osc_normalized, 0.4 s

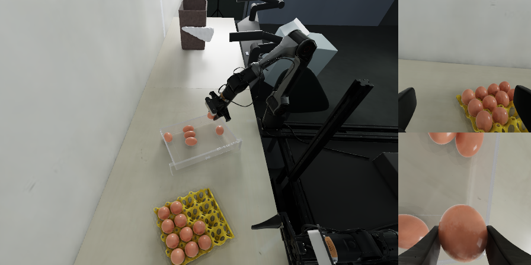R 291 -285 106, 36 -16 -92, 50 -79 34, 42. L 185 309 224, 99 8 -12, 9 -99 5, 98. Camera 330 399 736, 3 -66 -75, -100 -5 0

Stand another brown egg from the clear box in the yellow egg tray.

[0.035, 0.276, 0.020, 0.066, -0.089, 0.195, 0.35, 0.000, 0.000, 0.000, 0.000, 0.000, 0.000, -1.00]
